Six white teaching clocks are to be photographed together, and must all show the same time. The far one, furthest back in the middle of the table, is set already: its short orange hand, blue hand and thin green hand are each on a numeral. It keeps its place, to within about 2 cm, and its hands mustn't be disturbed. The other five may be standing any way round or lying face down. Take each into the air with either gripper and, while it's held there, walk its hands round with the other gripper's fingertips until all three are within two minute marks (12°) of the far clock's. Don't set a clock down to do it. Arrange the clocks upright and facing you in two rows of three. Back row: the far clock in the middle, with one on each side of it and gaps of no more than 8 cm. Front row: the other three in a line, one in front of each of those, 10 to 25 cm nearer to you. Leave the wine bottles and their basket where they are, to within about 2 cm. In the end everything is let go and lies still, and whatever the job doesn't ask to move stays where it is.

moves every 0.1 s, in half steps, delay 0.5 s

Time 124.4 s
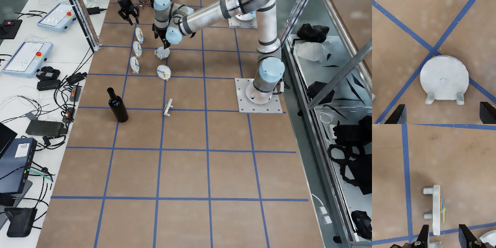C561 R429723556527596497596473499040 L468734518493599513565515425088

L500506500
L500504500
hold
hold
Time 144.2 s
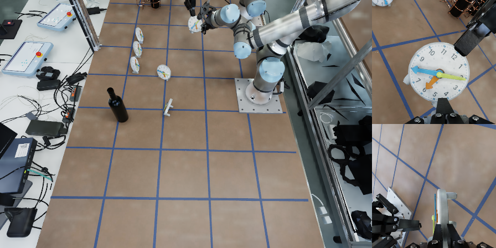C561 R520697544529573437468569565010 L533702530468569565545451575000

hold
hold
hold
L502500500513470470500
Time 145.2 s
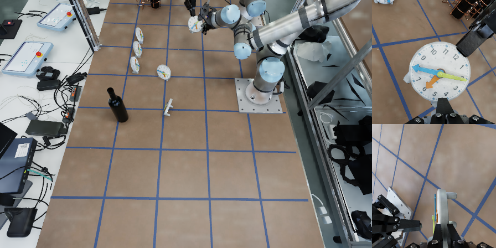C561 R520697544529572437468569565010 L533703530468569565536446576000

L498496500562364375500
L488502496548392401500
L476506492535420427500
L466510491523448452500
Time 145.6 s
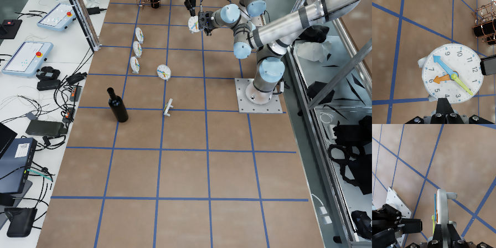C561 R520697544529572437468569565010 L533703530469570565475429566000

L460512487514470474500
L456514487506486488500
L454514487504494494500
L454514487
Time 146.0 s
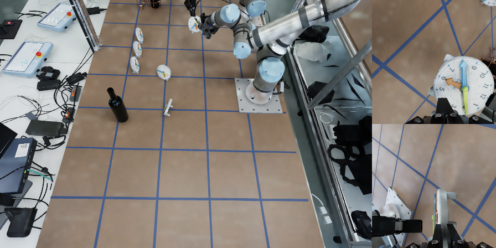C561 R520697544529572437468569565010 L533703530469570565424441527000

L454514487
L462514493
L472514499
L480514506
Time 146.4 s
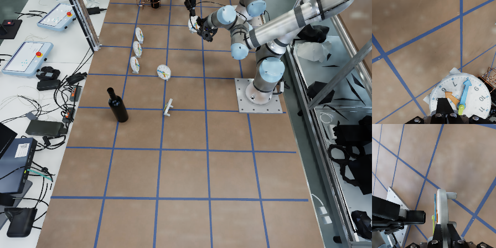C561 R520697544529572437468569565010 L528705528469570564415449514000

L484514510
L490512512
L494508510
L502502512
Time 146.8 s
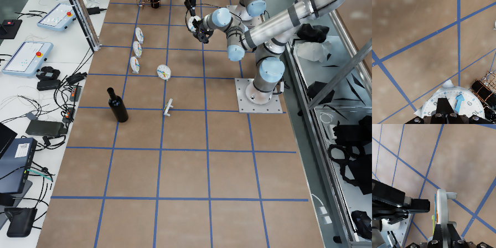C561 R520697544529572437468569565010 L523707527469570565415450514000

L508496514
L516496516
L524496516
L528496517
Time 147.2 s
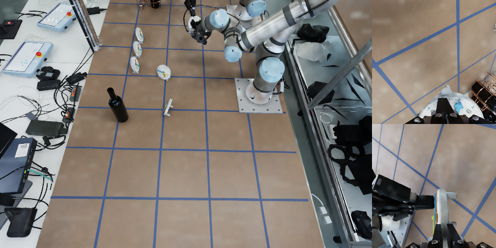C561 R520697544529572437468569565010 L522709528469570565415450514000

L530496517
L530494519
L528494519
L524490522
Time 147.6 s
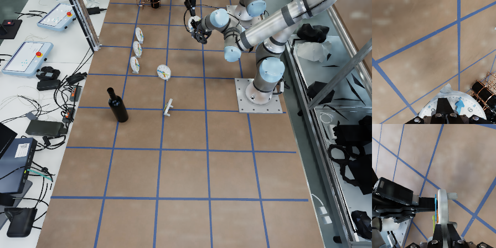C561 R520697544529573437468569565010 L523709530469570565415450514000

L522486524
L516482526
L512478526
L505474528
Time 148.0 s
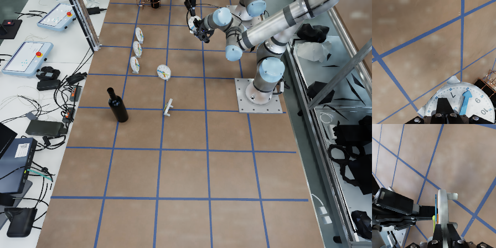C561 R520697544529573437468569565010 L527709532469570565415450514000

L498472526
L496474522
L494478518
L494484512
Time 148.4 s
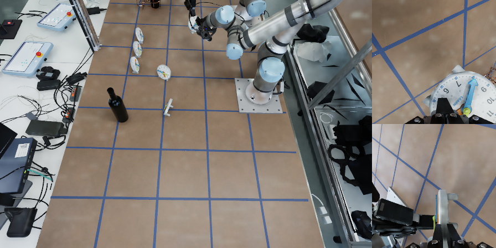C561 R520697544529572437468569565010 L529707535469570565415450514000

L496488510
L498492504
L502494500
L506488492
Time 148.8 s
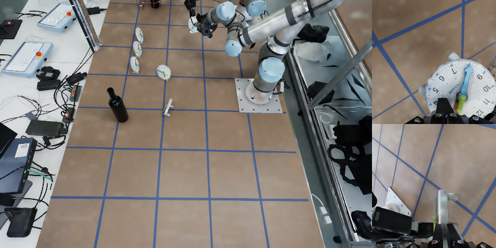C561 R520697544529572437468569565010 L529704538469570565415450514000

L508480484
L496482480
L484486478
L472490481
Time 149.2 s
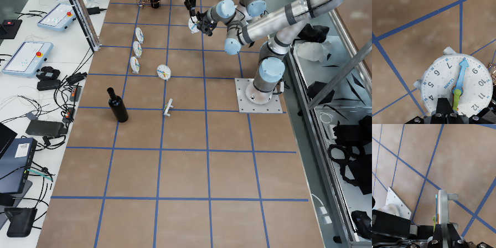C561 R520697544529572437468569565010 L529703539469570565415450514000

L464492481
L462492483
L468494487
L470496487
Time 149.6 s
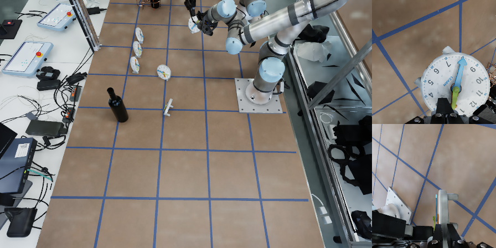C561 R520697544529572437468569565010 L529702537469570565415450514000

L472496489
L474496488
L474496490
L476496490
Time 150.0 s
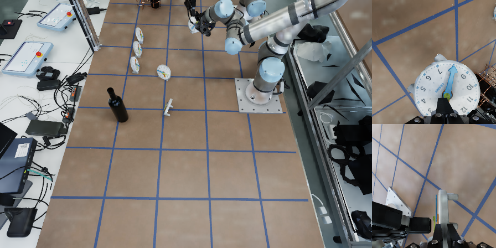C561 R520697544529572437468569565010 L525701535469570565415450514000

L478496490
L480498490
L482498492
L482498492
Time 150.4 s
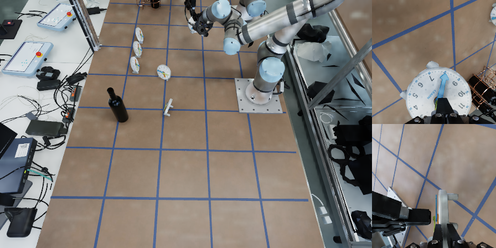C561 R520697544529572437468569565010 L522701533469570565415450514000

L484498494
L486498494
L486496494
L488496496
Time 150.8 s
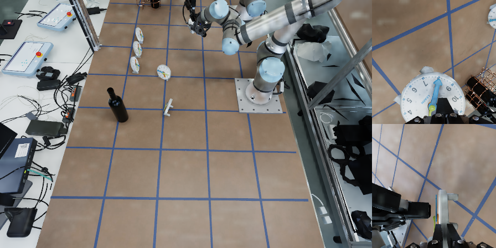C561 R520697544529572437468569565010 L520701533469570565415450514000

L490498498
L492500500
L494502502
L494502504
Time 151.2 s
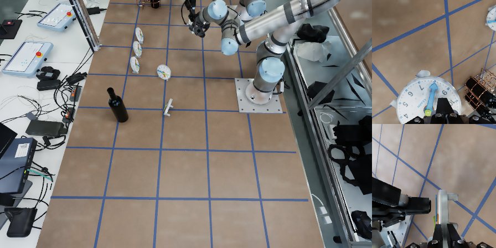C561 R520697544529572437468569565010 L518701532469570565415450514000

L496502504
L496502504
L496502504
L496504504
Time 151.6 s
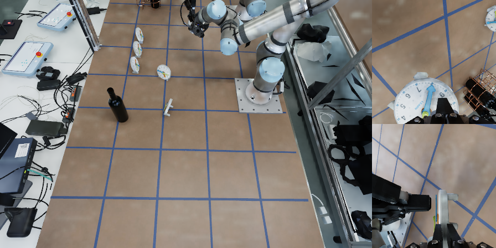C561 R520697544529572437468569565010 L518701532469570565415450514000

L496504504
L496504506
L496502506
L496502504
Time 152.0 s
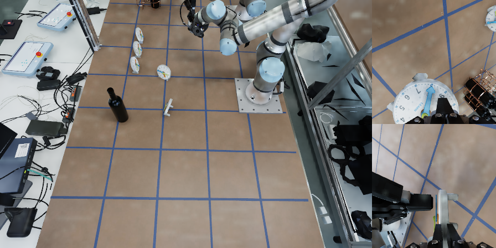C561 R520697544529572437468569565010 L517701532469570565415450514000

L496500502
hold
hold
hold
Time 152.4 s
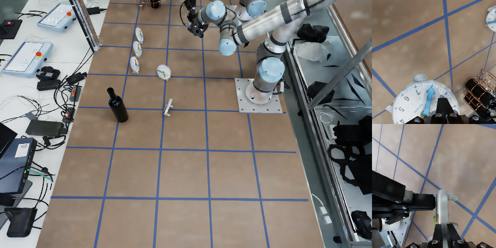C561 R520697544529572437468569565010 L517702533469570565415450514000

hold
L498500500
L502506494
L506514490
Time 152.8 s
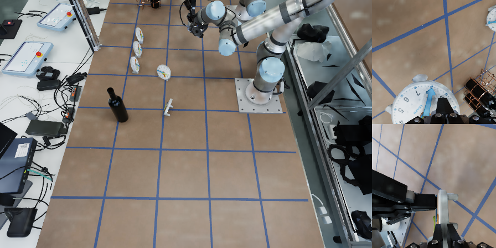C561 R520697544529572437468569565010 L516702533469570565415449514000

L512520486
L518526484
L524526484
L526524486
L530522489
L534520491
L536518497
L538516499
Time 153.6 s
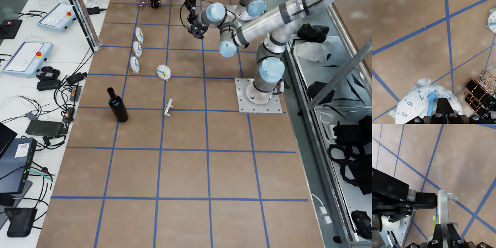C561 R520697544529572437468569565010 L518705531469570565415450514000

L532512501
L528510501
L520508500
L516508500
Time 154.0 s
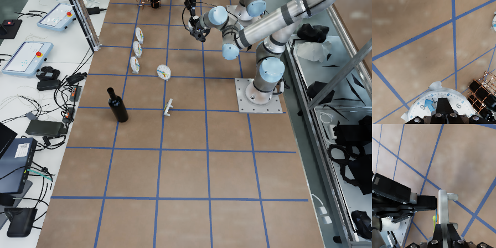C561 R520697544529572437468569565010 L521707530469570565415450514000

L510504498
L506502494
L508494490
L508488484
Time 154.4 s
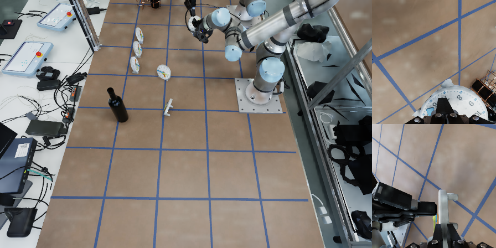C561 R520697544529572437468569565010 L524708530469570565415449514000

L514484496
L518480508
L522478520
L525478528
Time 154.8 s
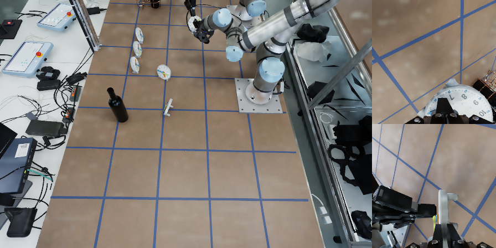C561 R520697544529573437468569565010 L525709530469570565415449514000

L523476534
L523476536
L523476538
L519480528
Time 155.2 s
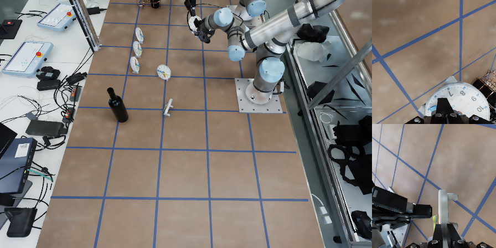C561 R520697544529573437468569565010 L527707530469570565415449514000

L512488522
L506496514
L502502512
L498508512
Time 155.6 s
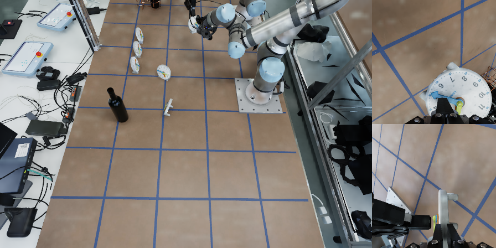C561 R520697544529573437468569565010 L530704534469570565415450514000

L498508510
L496506508
L494498508
L488492510
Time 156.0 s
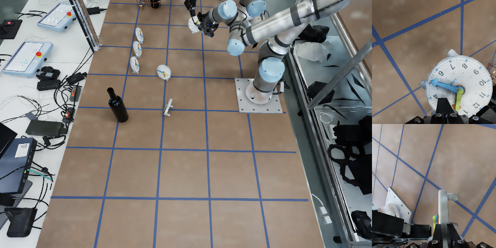C561 R520697544529573437468569565010 L531703536469570565415449514000

L484486510
L480482510
L476480510
L476480512
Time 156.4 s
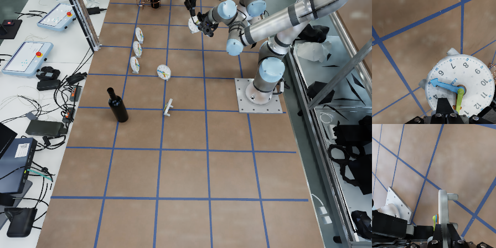C561 R520697544529573437468569565010 L530703537469570565415449514000

L472480509
L470482507
L468486501
L468490497
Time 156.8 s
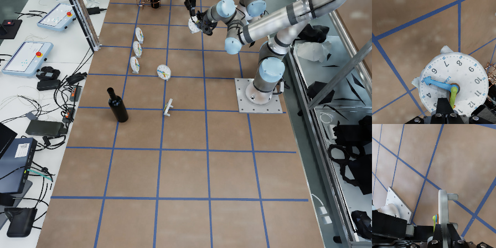C561 R520697544529573437468569565010 L528701539469569565415449514000

L468494491
L468498487
L470504483
L472508479
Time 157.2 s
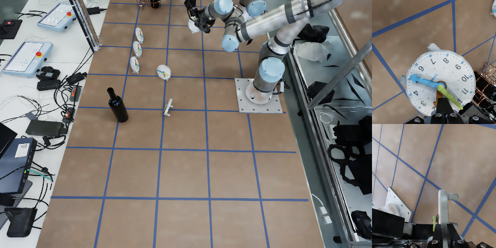C561 R520697544529573437468569565010 L525699540469570565415449514000

L476512476
L479516472
L485520472
L489522470
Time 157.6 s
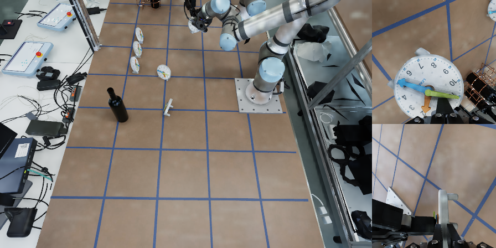C561 R520697544529573437468569565010 L521698539469570565415449514000

L495526470
L497526470
L500524476
L500520480
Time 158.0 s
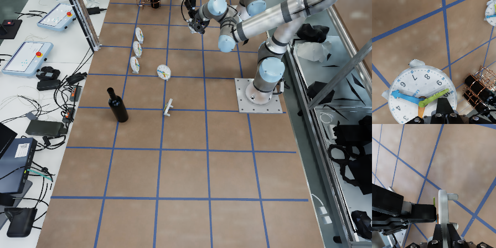C561 R520697544529573437468569565010 L518699536469569565415449514000

L502516486
L502512490
L502506492
L502502494
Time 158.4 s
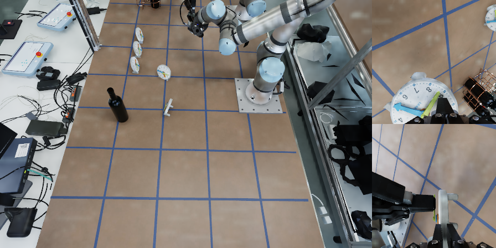C561 R520697544529573437468569565010 L517702532469570565415449514000

L504496492
L506490488
L514484496
L522480504
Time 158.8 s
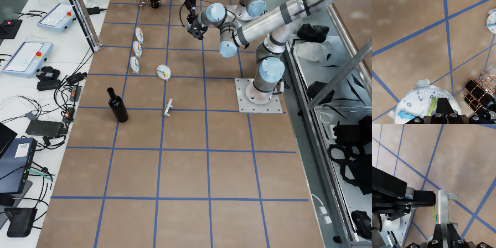C561 R520697544529573437468569565010 L517704531469570565415449514000

L528478511
L534476517
L536476519
L534480519
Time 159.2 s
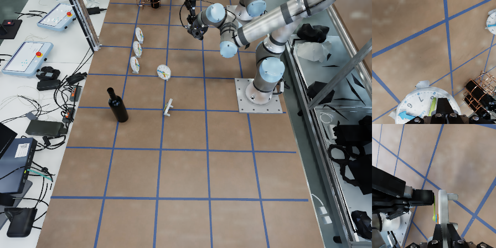C561 R520697544529573437468569565010 L517703530469570565415449514000

L534480519
L536480519
L536478521
L538476521
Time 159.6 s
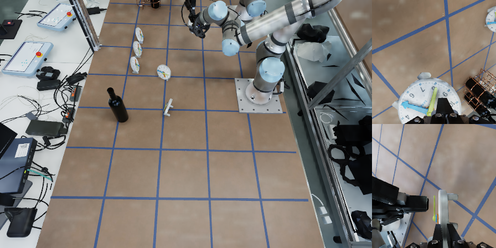C561 R520697544529573437468569565010 L520700531469569565415449514000

L538476523
L534478519
L526484516
L516490510
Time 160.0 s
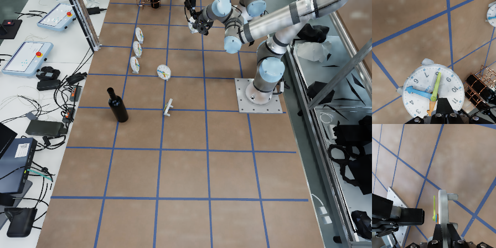C561 R520697544529573437468569565010 L524697534469569565415449514000

L510494506
L506498502
hold
hold
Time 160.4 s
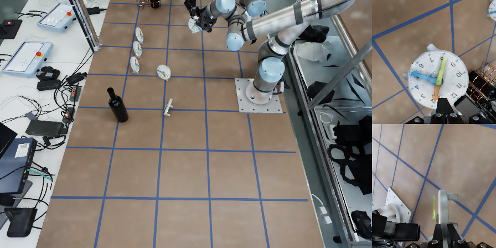C561 R520697544529573437468569565010 L528695536469570565415449514000

hold
hold
hold
hold
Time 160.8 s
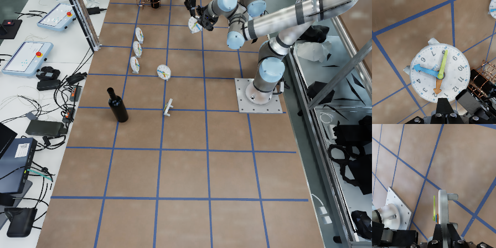C561 R520697544529573437468569565010 L529694537469570565415449514000

R494502502502498502490
R476512508504486508490
R446526517510470518490
R414544526515450528490
R381564534519432536490
R353582541523414542490
R331598543525400544490
R319610545527390542490
R317618543527388540490
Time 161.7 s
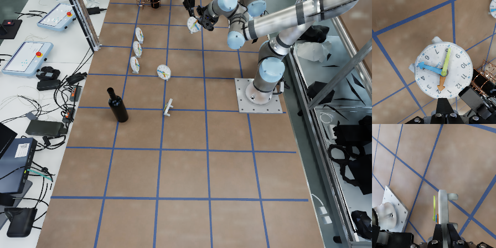C561 R514700545530576443457564563010 L529694537469570565415450514000

R323618539527390534490
R339610535525398528490
R365596529520412520490
R398574520516434514490
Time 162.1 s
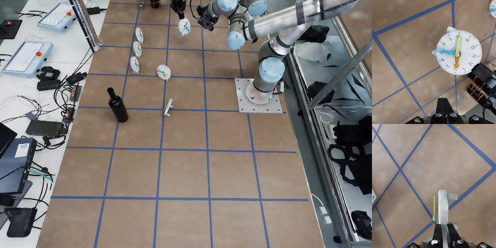C561 R495710550533587464425548545010 L529694537469570565415450514000

R434550513510456508490
R462530507506474504490
R482516502504488502490
R492508502502494500490
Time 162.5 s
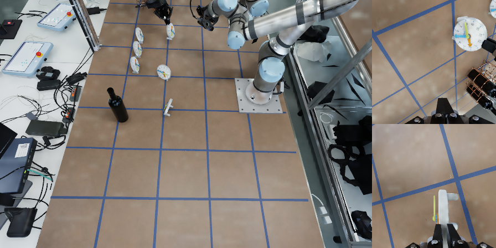C561 R475723555532594487407534513010 L529694537469570565415450514000

R496506500
hold
hold
hold
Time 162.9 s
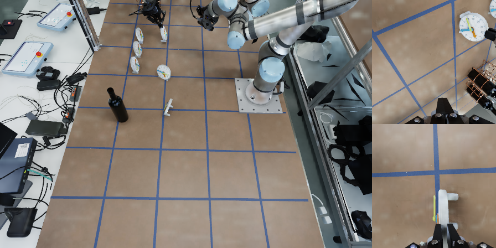C561 R469728556531595495405531501010 L529694537469570565415450514000

hold
R502508500
R502522500
R502530500
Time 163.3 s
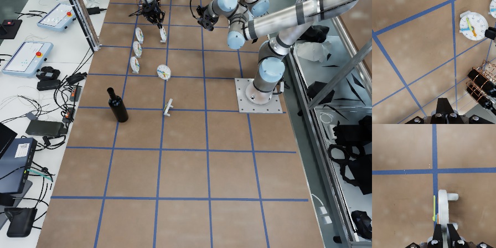C561 R469728556531595496405531500010 L529694537469570565415450514000

R502528500
R502520500
R500512500
R500506500
hold
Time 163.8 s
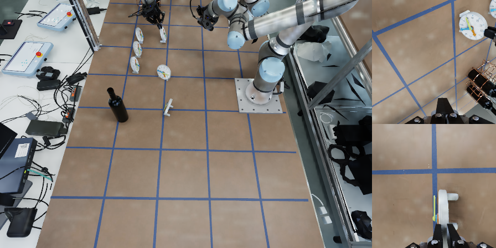C561 R469730556531595496405532500010 L529694537469570565415450514000

hold
hold
hold
R500498500500500500530
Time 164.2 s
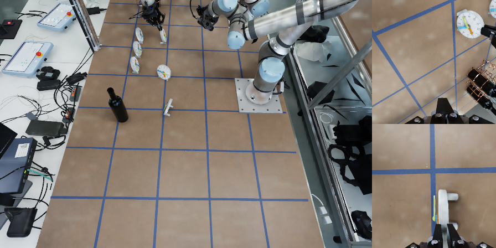C561 R469732556531595496405532500010 L529694537469570565415450514000

R500498500500500500530
R502498500500500500530
R502496500500500500530
R498492500500500500524
R496488500500500500508
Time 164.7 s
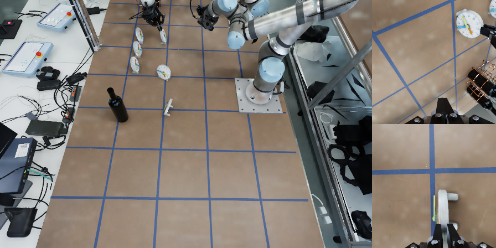C561 R469732556531595496405531500010 L529694537469570565415450514000

R492478500
R488470500
R490462502
R490458502
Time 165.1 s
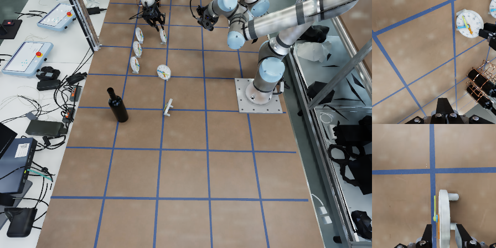C561 R469733556532595496405532500040 L529694537469570565415450514000

R490454502
R492452502
R494462500
R494474500
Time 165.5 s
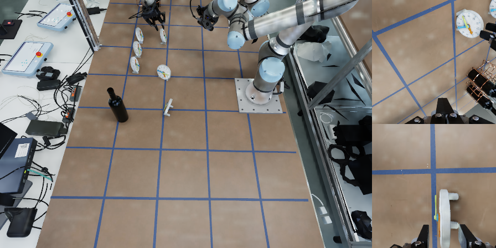C561 R469730556532595496405532500040 L529694537469570565415450514000

R496484500
R496490500
R496492500
R496494500
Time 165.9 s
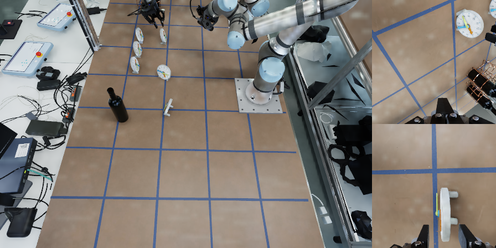C561 R468725556532595496405532500040 L529694537469570565415450514000

R498494500
R498496500
hold
hold
